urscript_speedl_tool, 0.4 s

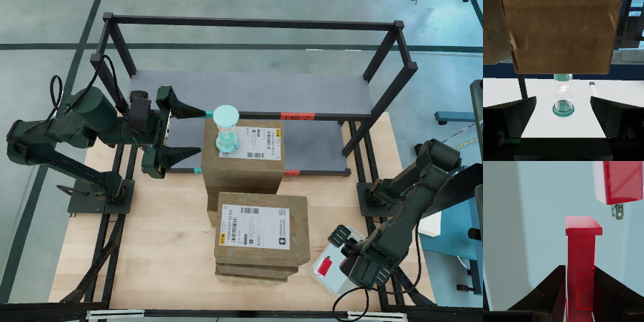R 361 935 119, -2 100 0, -72 -1 70, 13. L -73 501 300, 99 -12 -6, 6 -1 100, 79. Camera 1028, 2 90 43, 100 -3 0

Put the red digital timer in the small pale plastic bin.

speedl(in_tool([-0.009, 0.004, 0.058, 0.00, 0.00, 0.00]), a=5) # right
rq_move(254) # right
speedl(in_tool([0.012, 0.000, 0.044, 0.00, 0.00, 0.00]), a=5) # left
rq_move(0) # left
